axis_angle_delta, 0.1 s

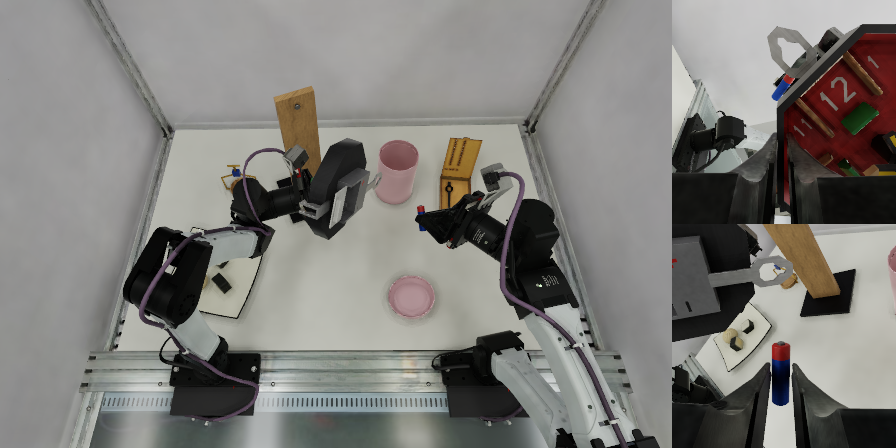R 228 -149 311, 72 69 -13, 53 -66 -54, 14. L 277 10 284, 15 -97 17, -13 15 98, 5. Camera -160 2 970, 49 3 -87, 0 -100 -3

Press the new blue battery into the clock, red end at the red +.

right position: -3.2 4.1 6.1; rotation: 0.77 -0.59 0.24 19.5; gripper: 0.0
left position: 0.0 0.0 0.0; rotation: -0.33 -0.27 0.90 0.1; gripper: 0.0
